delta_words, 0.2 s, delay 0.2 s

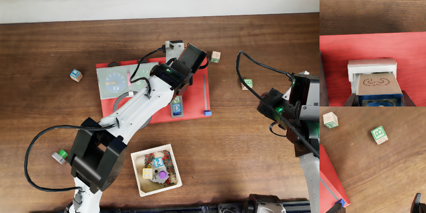R 309 664 268, 5 80 60, 88 25 -40, 50. L 52 758 412, -1 79 61, 99 -5 9, 30. Camera 895, 1 93 36, 100 -1 0

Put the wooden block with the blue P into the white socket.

R right 0 tipaway 0 close 1 L left 4 down 9 away 1 tipleft 1 close 30
